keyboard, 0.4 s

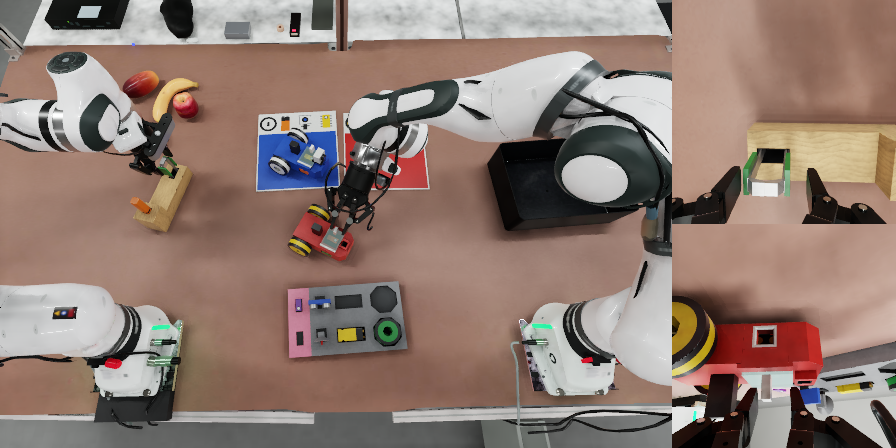R -6 850 315, -37 59 -72, 88 -2 -47, 30. L -496 826 500, 0 100 1, -25 1 -97, 57. Camera 936, -2 93 36, 100 2 0

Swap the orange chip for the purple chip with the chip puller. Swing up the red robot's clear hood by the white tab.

R> r1 x1 L> f3
